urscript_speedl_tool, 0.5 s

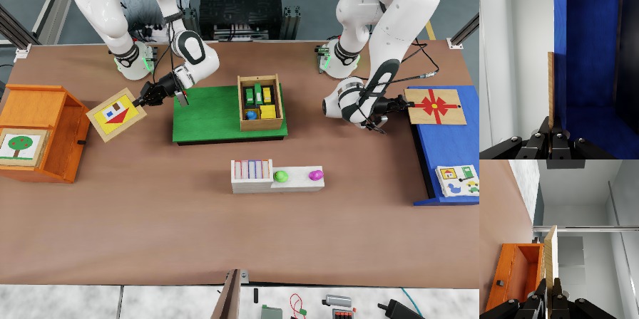R -393 779 482, -82 2 -58, -1 -100 -2, 9. L 689 877 529, 100 1 1, -1 100 0, 5. Camera 1049, -1 95 32, 100 1 0

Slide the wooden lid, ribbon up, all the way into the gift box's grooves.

speedl(in_tool([0.023, -0.006, -0.123, 0.01, 0.27, 0.00]), a=5) # right
rq_move(254) # right
speedl(in_tool([0.000, 0.000, 0.000, 0.00, 0.00, 0.00]), a=5) # left
rq_move(254) # left
